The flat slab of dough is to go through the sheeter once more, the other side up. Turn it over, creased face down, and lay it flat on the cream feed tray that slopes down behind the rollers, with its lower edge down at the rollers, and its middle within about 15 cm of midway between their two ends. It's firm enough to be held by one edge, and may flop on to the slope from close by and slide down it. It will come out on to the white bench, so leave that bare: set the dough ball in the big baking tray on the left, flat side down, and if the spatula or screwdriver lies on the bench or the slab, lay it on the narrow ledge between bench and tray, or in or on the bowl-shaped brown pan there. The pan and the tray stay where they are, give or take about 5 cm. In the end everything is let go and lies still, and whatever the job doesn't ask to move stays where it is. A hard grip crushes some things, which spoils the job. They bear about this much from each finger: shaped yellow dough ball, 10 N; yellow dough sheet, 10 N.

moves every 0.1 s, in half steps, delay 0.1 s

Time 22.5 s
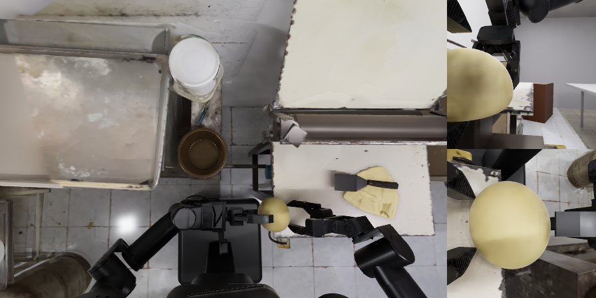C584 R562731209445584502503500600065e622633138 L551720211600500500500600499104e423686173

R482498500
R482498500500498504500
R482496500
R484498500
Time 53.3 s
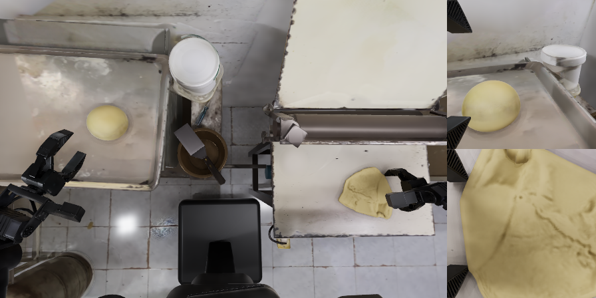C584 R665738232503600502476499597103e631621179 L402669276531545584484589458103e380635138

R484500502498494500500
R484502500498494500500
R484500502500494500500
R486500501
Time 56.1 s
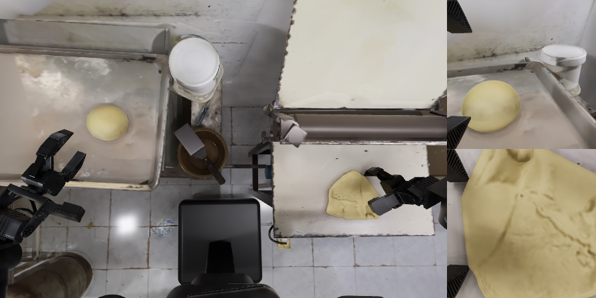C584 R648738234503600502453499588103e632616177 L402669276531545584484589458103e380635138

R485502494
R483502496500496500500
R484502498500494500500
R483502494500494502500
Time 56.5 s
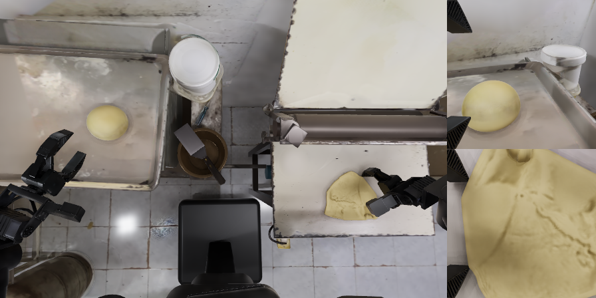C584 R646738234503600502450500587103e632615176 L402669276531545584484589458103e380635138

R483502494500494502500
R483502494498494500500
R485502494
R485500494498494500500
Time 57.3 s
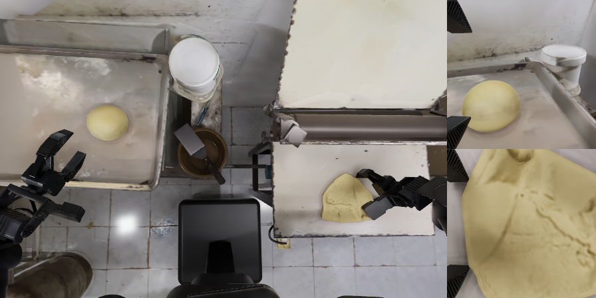C584 R641738234503600503444499583103e632614176 L402669276531545584484589458103e380635138

R485502492498494500500
R483500494500494502500
R485500494500494500500
R489502493
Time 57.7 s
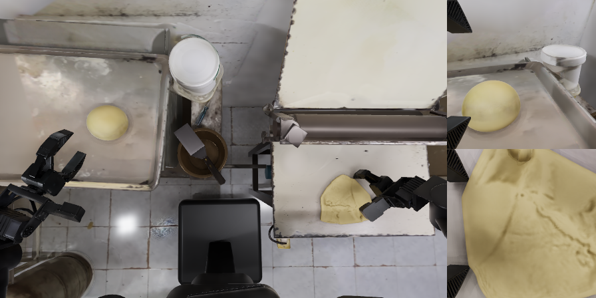C584 R639738234503600503441499580103e632614175 L402669276531545584484589458103e380635138

R489502491
R487502491498496502500
R489502491
R489502493
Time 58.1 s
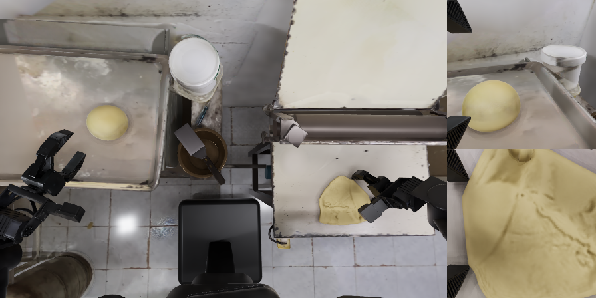C584 R638738233502600503439499579103e632613175 L402669276531545584484589458103e380635138

R487502493500496500500
R487502493
R491502493
R495502492
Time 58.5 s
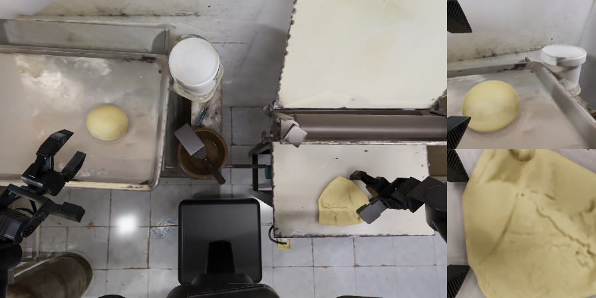C584 R636738233503600503438499578103e632613175 L402669276531545584484589458103e380635138

R497502494
R497502494
R497502494
R497502494
R498502496
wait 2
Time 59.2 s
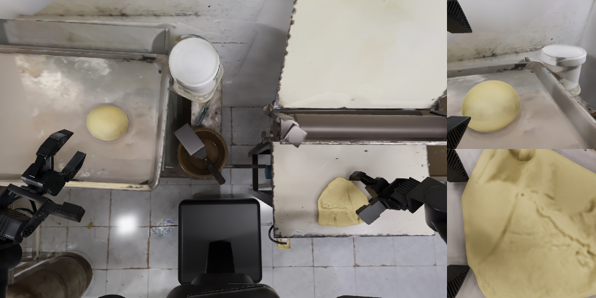C584 R636738232502600503438499578103e632613175 L402669276531545584484589458103e380635138

hold
R496500498498498500500
R492500497498496500500
R488500499500494500500
R486500501502494500500
R488500501502496500500
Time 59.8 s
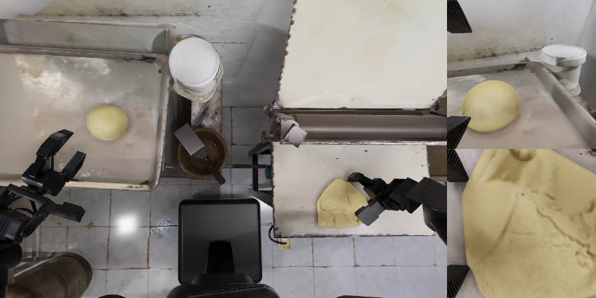C584 R634738231503600502435500576103e632613175 L402669276531545584484589458103e380635138

R488498499500496502500
R488498499500494502500
R488498501502494500500
R488498501
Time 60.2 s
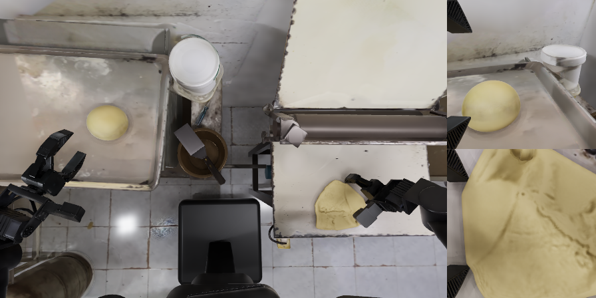C584 R632738231502600502432500574103e632612175 L402669276531545584484589458103e380635138

R490498499502496500500
R490498499500494500500
R490500499500494500500
R488500501
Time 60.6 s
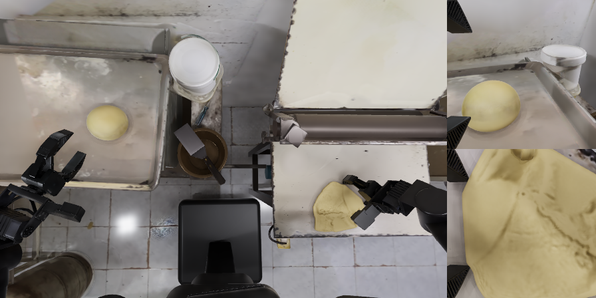C584 R630738230502600502430500571103e632611174 L402669276531545584484589458103e380635138

R488498501502494500500
R488498499502494500500
R490498499500496500500
R490500499500496500500
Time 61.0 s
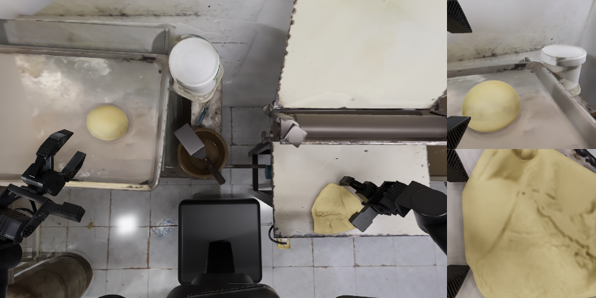C584 R627738229502600502428500569103e632611174 L402669276531545584484589458103e380635138

R488500499500494500500
R488498499
R488498497502496502500
R490498499502494500500
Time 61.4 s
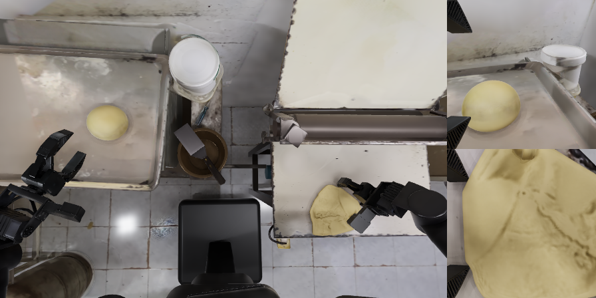C584 R625738228502600503425499566103e632611174 L402669276531545584484589458103e380635138

R490500497
R490500499500496500500
R490498497500494502500
R490498497500494500500
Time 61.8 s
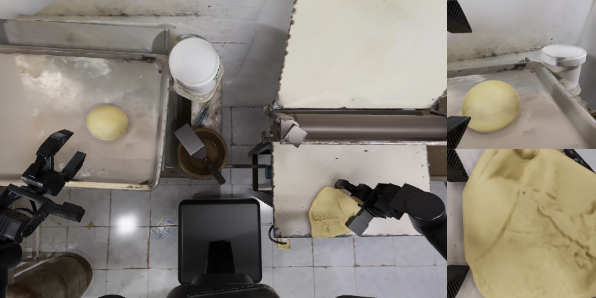C584 R623738227502600502423500564103e632610174 L402669276531545584484589458103e380635138

R490498499502494500500
R490500499
R490500497500496500500
R488498497500494500500
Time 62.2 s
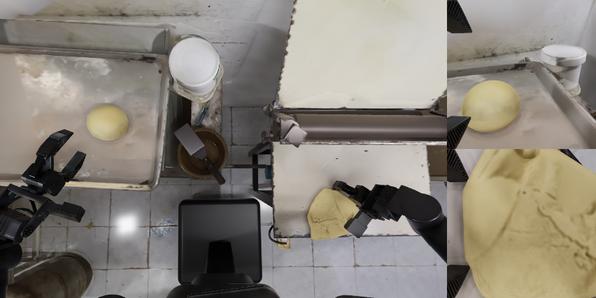C584 R621738226502600503421500561103e632610173 L402669276531545584484589458103e380635138

R488498497
R490498497500496500500
R492500497500494500500
R490500497502494500500
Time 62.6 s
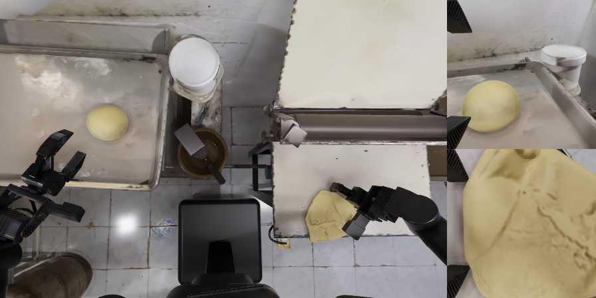C584 R619738225502600502419500558103e632609173 L402669276531545584484589458103e380635138

R490498497502496500500
R489498495500496502500
R490500497500494500500
R492500497
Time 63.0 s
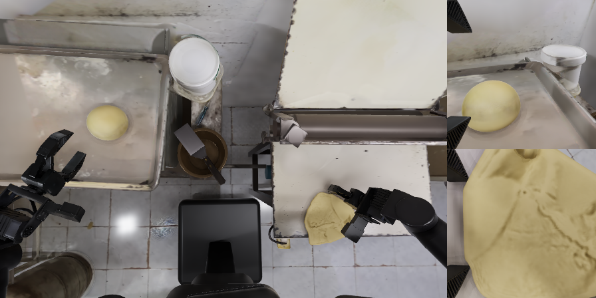C584 R617738224501600503416500555103e632609173 L402669276531545584484589458103e380635138

R490498497500496500500
R490498497502494502500
R490498497502494500500
R491500495500496500500
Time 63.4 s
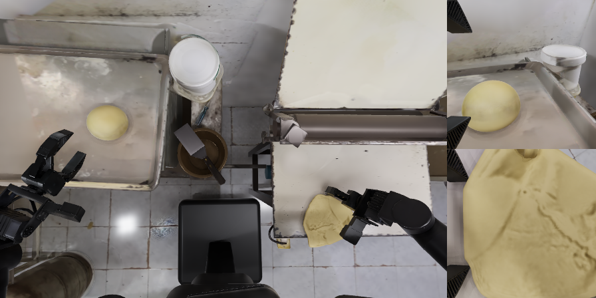C584 R614738223501600503415500552103e632609173 L402669276531545584484589458103e380635138

R491500495500496500500
R491498495500494500500
R489498495
R492498497500496500500
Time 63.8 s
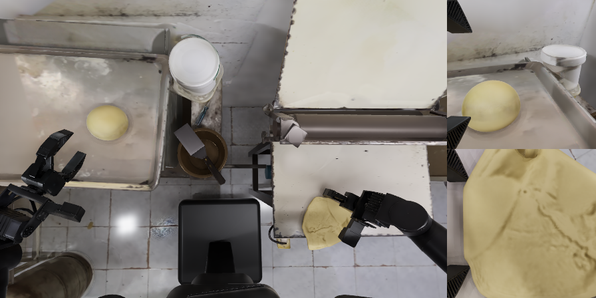C584 R612738221501600503413500549103e632608172 L402669276531545584484589458103e380635138

R492500497502494500500
R491500495
R491500493500496500500
R491498495500494500500
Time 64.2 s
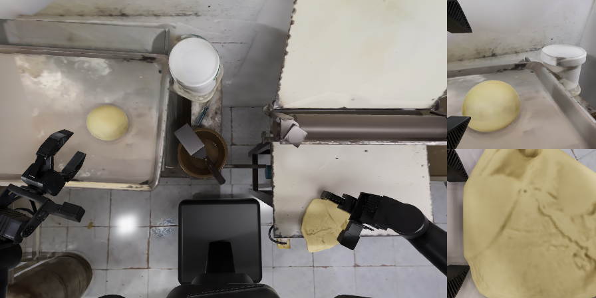C584 R611738220501600503411500546103e632608172 L402669276531545584484589458103e380635138

R491498495
R491498495500496500500
R491500495500494500500
R491500495500494500500
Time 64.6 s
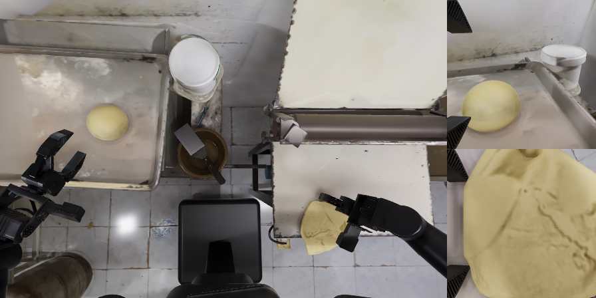C584 R609738219501600503410500543103e632607172 L402669276531545584484589458103e380635138

R491500493500494500500
R491500493
R491498493500496500500
R491498495502494500500
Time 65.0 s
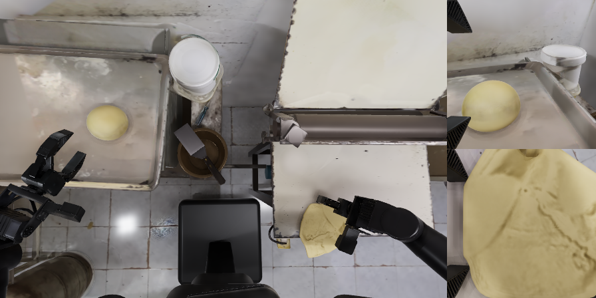C584 R607738217501600503408500540103e632607172 L402669276531545584484589458103e380635138

R491500495
R493500495500496500500
R493500495
R494498497500496500500
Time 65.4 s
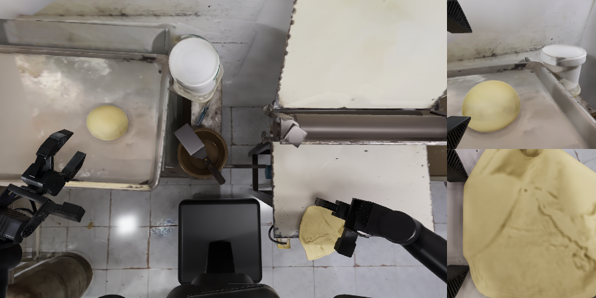C584 R605738215501600503407500537103e632607172 L402669276531545584484589458103e380635138

R494498497
R494500497502496502500
R496500498
hold
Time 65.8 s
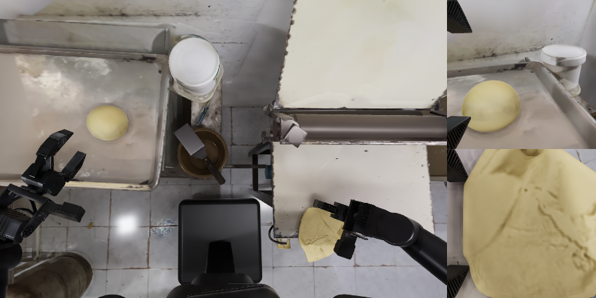C584 R604738214500600504406499534103e632606171 L402669276531545584484589458103e380635138

hold
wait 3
R501484512
R502472522
R500450518
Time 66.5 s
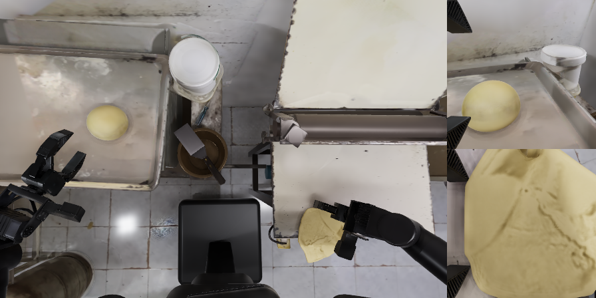C584 R604736215500600503406499534103e631604170 L402669276531545584484589458103e380635138

R499436510506502501500
R498450496515508504460
R495468487519512506460
R488480467519516510460
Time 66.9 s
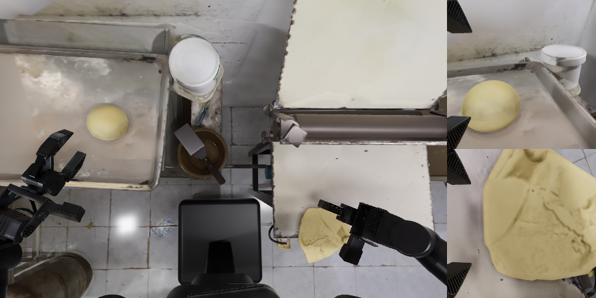C584 R603726215497599512408492539081e629594165 L402669276531545584484589458103e380635138

R486484465523518512460
R488486459523520512465
R487486457524520514476
R487486457523520512488e484470480
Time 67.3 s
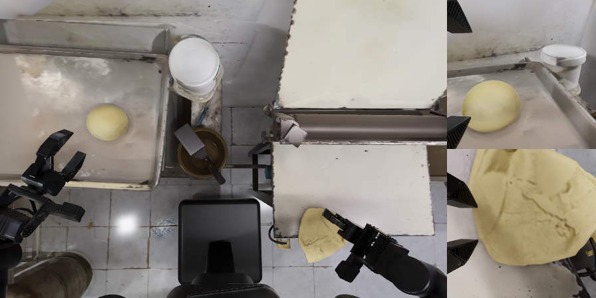C584 R599723209490594532415475547035e626585158 L402669276531545584484589458103e380635138

R487488457523520512500e488482485
R485490453522520514500
R487490453522520514500
R487490457522520514500
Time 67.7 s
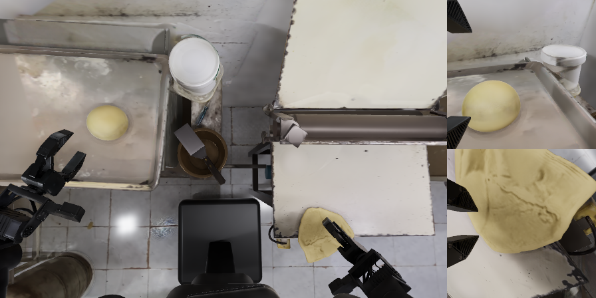C584 R596719202487585551425458551032e624583154 L402669276531545584484589458103e380635138

R485492457522520514500
R488492459523520512500
R485492457523520512500
R484492460524518514500
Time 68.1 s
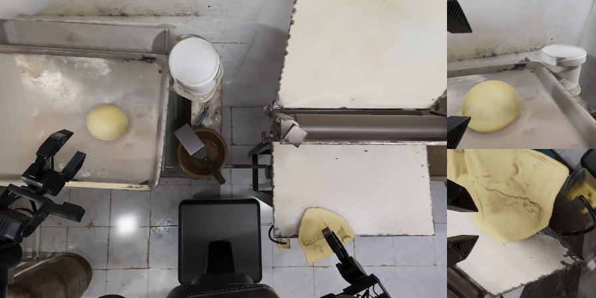C584 R594716195488573568437442552032e626591151 L402669276531545584484589458103e380635138

R484494460524518514500e523582508
R484496462524518514500e522596516
R478496462522516514500
R481496470521516512500
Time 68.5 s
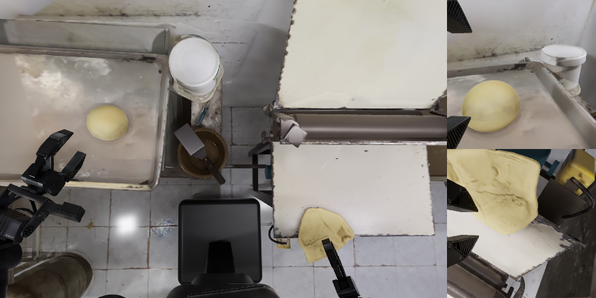C584 R591714186492558581451427548032e624602143 L402669276531545584484589458103e380635138

R483496476523516512500
R507500467527524507500e331472273
R509502471527524507500e348514343
R509502475527524509500
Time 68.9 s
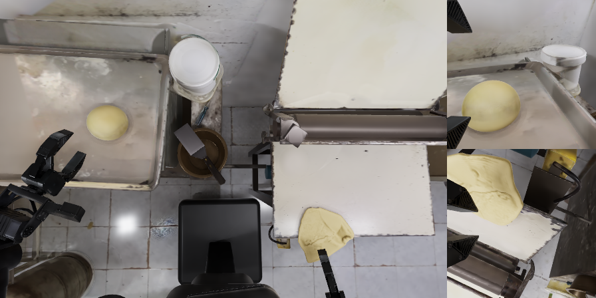C584 R587713180497544590464416539032e603602114 L402669276531545584484589458103e380635138

R507502471527524511500
R502510466526526513500e387552440
R502514464526526513500e395558455
R509518467525524511500
